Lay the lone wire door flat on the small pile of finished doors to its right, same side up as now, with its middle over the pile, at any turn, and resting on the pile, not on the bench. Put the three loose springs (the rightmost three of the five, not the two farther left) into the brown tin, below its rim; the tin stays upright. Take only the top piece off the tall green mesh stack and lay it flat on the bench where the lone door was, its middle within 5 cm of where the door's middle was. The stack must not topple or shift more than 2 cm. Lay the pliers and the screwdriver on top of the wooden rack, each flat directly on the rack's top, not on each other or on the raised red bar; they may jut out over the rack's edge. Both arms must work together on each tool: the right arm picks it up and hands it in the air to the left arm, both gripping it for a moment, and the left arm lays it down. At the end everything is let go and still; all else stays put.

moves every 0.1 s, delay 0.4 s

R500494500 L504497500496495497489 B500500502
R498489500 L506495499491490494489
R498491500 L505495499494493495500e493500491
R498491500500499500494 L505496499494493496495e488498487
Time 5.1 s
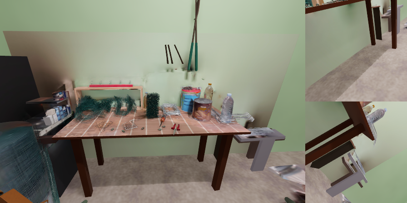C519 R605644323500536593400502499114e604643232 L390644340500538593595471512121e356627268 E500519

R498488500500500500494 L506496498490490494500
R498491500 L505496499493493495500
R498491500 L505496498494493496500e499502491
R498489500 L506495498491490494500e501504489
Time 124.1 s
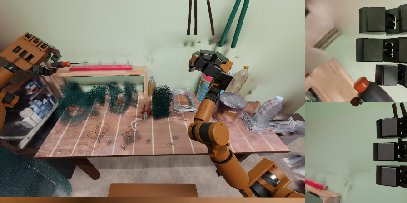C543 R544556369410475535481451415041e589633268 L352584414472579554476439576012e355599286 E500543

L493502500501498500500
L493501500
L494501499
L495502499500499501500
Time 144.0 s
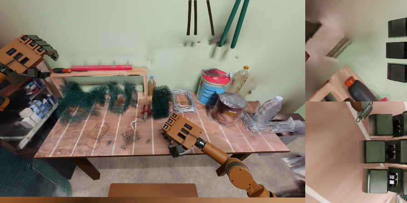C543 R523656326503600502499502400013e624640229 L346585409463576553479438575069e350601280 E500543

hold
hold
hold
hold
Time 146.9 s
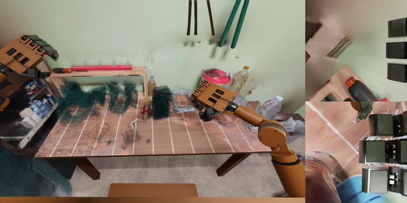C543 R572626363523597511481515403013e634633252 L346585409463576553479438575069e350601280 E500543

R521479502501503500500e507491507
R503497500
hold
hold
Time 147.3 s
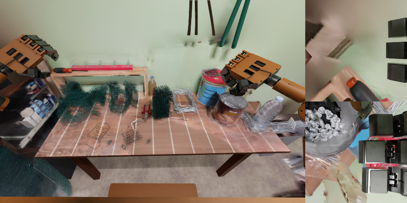C543 R604597375529594515465525410013e643623263 L346585409463576553479438575069e350601280 E500543

hold
R508522501495500498500e505499496
R525563501485501495500e513498488
R528570498482502495500e514497487
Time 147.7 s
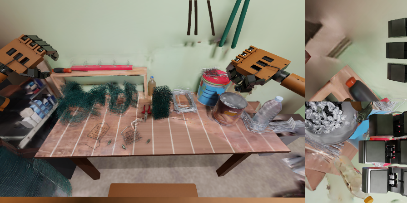C543 R610592375530594515462526411013e645621264 L346585409463576553479438575069e350601280 E500543

R515535497491501498500e507498494
R503506499
hold
hold
hold
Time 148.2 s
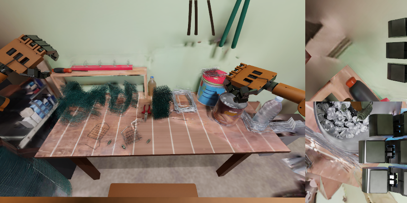C543 R618615375535593496462511408013e649620261 L346585409463576553479438575069e350601280 E500543

R500505500
R500511500
R500514500
R499512501
R499507501
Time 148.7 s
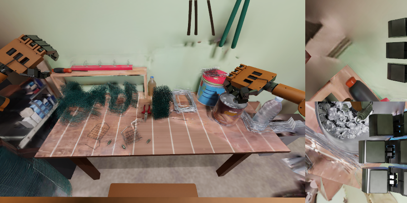C543 R618615375535594496462511408013e649620261 L346585409463576553479438575069e350601280 E500543

R499505500
R500502500500500500521
R500499500500500500521
R500497500
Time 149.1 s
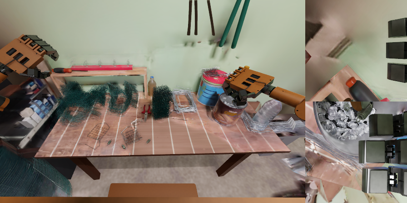C543 R618619375535594497462511408013e648621259 L346585409463576553479438575069e350601280 E500543

R500496500
R500491500500500500507
R500487500500500500507
R501486500
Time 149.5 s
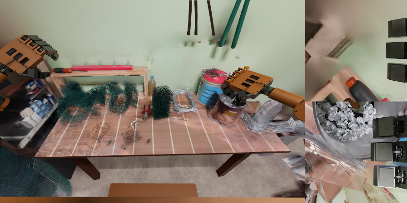C543 R618620375535594497462511408033e648622258 L346585409463576553479438575069e350601280 E500543

R501486500
R500486500
R500486500
R501492500
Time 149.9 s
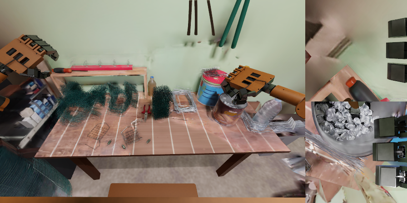C543 R617616375534594497463511408038e648621260 L346585409463576553479438575069e350601280 E500543

R501498500
hold
hold
hold
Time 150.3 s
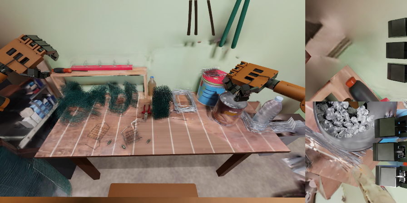C543 R617611375535594497463511408038e649619263 L346585409463576553479438575069e350601280 E500543

R490483498504498497500e498499505
R472448490512494491500e494496514
R461425480519492487500e491494520
R470439481516494489500e493495516
R488475491507498495500e497497507
R499496499
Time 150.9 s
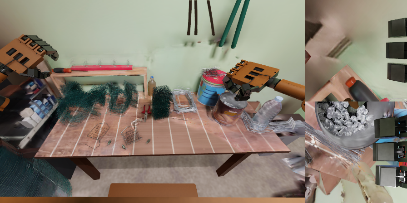C543 R615605374540592502465517408038e649618264 L346585409463576553479438575069e350601280 E500543

hold
hold
hold
R489509500499499501500e495505498
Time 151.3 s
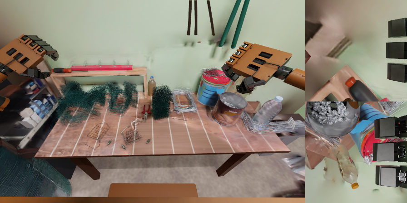C543 R604585368548585521475537411038e646617270 L346585409463576553479438575069e350601280 E500543

R458532500497495504500e481519492
R418557494496491508500e464534482
R386570478495488512500e450543469
R368566459496486515500e441544458
R366548443497486518500e439538450
R380525436498487519500e443527449
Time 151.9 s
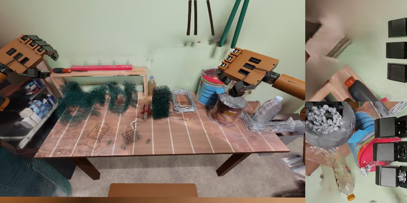C543 R592594368544587521477534409039e640622267 L346585409463576553479438575069e350601280 E500543

R406506442499490516500e453517456
R445497463499495510500e471508472
R480497486500499504500e489502489
R497499498
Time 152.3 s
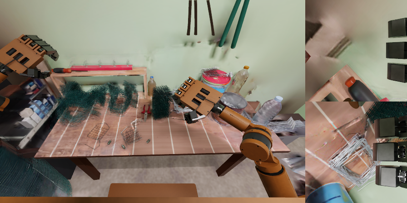C543 R538619349518596522490524403039e618638251 L346585409463576553479438575069e350601280 E500543

hold
hold
hold
R493509500498500500500e495500497
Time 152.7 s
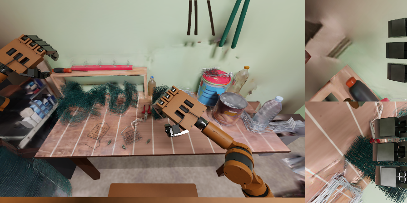C543 R518618336504597523494523403039e606642240 L346585409463576553479438575069e350601280 E500543

R476532499493500500500e479502489
R456554492489500500500e462501479
R443563481487499500500e454499473
R444556475489498500500e456496474
R461535479493498500500e471495482
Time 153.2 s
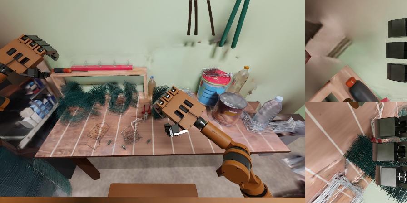C543 R516622337505598521492521403039e603642238 L346585409463576553479438575069e350601280 E500543

R483512490497499500500e488498494
R497500499
hold
hold
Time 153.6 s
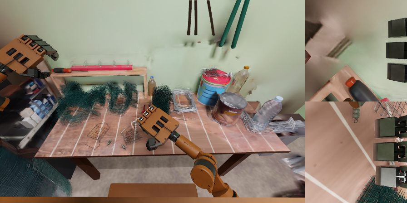C543 R497645331506600505494506400039e588642229 L346585409463576553479438575069e350601280 E500543

hold
hold
R503504503
R506508506500502500500
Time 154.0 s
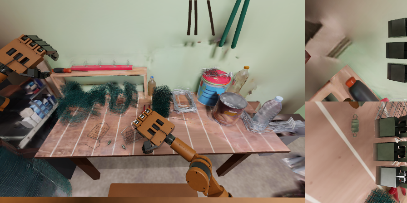C543 R492648327506600502495503400039e585641228 L346585409463576553479438575069e350601280 E500543

R507509507499503500500
R505505505
R503508503
R502512502
R502509501
R501506501500500500492
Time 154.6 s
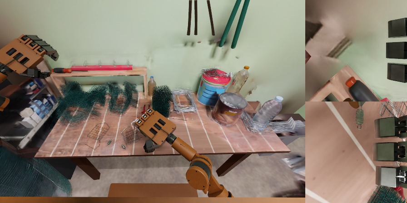C543 R494651330506600502493502400039e586642228 L346585409463576553479438575069e350601280 E500543

R500506501501500500492
R500506500500500500492
R500505499500500500490
R500503500500500500495
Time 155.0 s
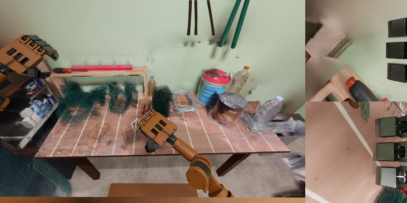C543 R495654331505600502492502400034e589642229 L346585409463576553479438575069e350601280 E500543

R500503501500500500493
R501502500
R501501500
R501502500
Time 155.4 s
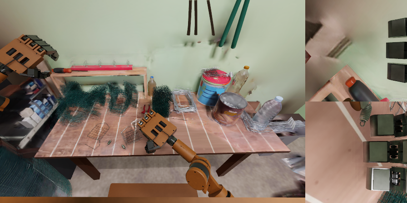C543 R495656331504600502492502400016e590642229 L346585409463576553479438575069e350601280 E500543

hold
R500495500
R500489501
R499486499
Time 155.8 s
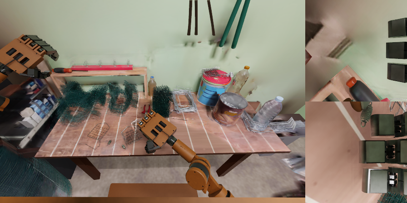C543 R495656332504600502492503400013e591642230 L346585409463576553479438575069e350601280 E500543

R500485500
R500486500
R500486499
R500490500
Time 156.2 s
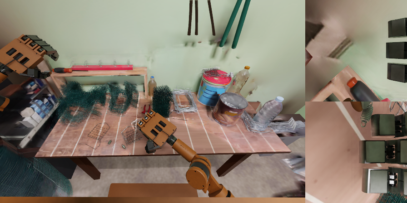C543 R495654331506600502492503400013e589642229 L346585409463576553479438575069e350601280 E500543

R500496500
hold
hold
hold
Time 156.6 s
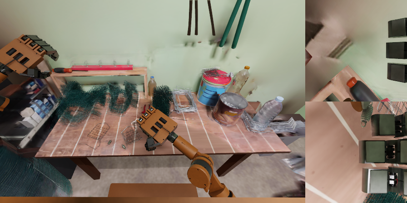C543 R495648331505600503492503400013e586642229 L346585409463576553479438575069e350601280 E500543

R510501502499500499500e505501503
R539502509495501497500e522503511
R571500514491502495500e542504520
R592494514490503493500e554501524
R595486508491504492500e557497524
